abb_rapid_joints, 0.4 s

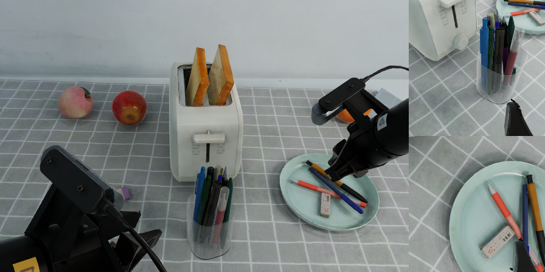R joints 13 93 -63 1 35 -26, 390 -206 137, 47 10 -88, 55 -81 20, 21. L joints -42 59 -27 4 5 -6, 231 90 186, 63 -55 -55, -66 -75 -1, 28. Camera 16 29 525, 74 -3 -67, -1 -100 3
T_ROB_R: MoveAbsJ [12.7,92.5,-62.9,1.2,35.0,-25.7], vmax, fine, tool0;
T_ROB_R: g_MoveTo 20.7;
T_ROB_L: MoveAbsJ [-41.6,59.0,-27.3,4.4,4.8,-6.3], vmax, fine, tool0;
T_ROB_L: g_MoveTo 27.8;

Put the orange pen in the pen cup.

T_ROB_R: MoveAbsJ [7.0,108.9,-84.1,1.5,51.9,-34.6], vmax, fine, tool0;
T_ROB_R: g_MoveTo 19.9;
T_ROB_L: MoveAbsJ [-41.7,57.2,-28.6,2.3,8.9,-3.8], vmax, fine, tool0;
T_ROB_L: g_MoveTo 28.0;
